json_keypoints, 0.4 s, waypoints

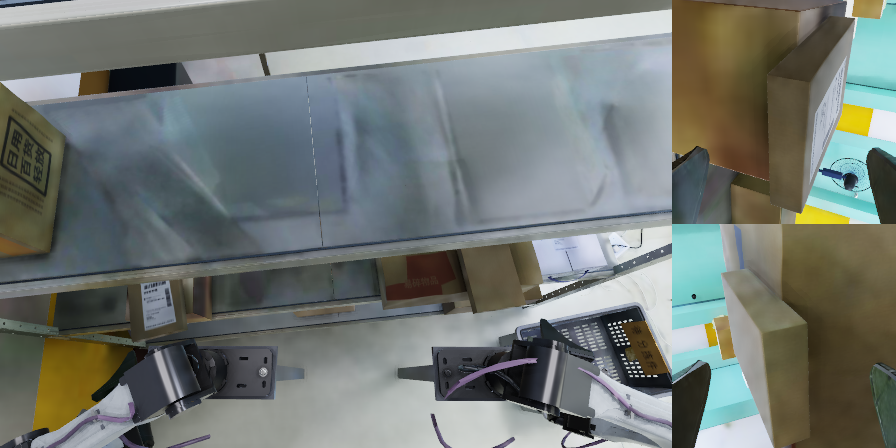R 92 -451 -342, 91 -24 -33, -34 1 -94, 87. L 17 523 -353, 79 50 -34, 34 10 93, 87. Camera -2 8 696, 34 3 -94, 0 -100 -3
{"right": {"points": [-17.2, -421.7, -301.6, 110.5, -450.9, -291.6, 73.7, -450.3, -392.1]}, "left": {"points": [-78.1, 462.6, -311.7, 35.5, 528.1, -303.0, -0.9, 517.1, -403.0]}}

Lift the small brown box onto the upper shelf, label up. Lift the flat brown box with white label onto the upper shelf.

{"right": {"points": [-16.4, -410.4, -320.3, 108.1, -448.5, -302.8, 79.6, -438.2, -405.5]}, "left": {"points": [-75.7, 452.7, -332.4, 33.5, 523.8, -315.6, 8.4, 506.2, -418.1]}}
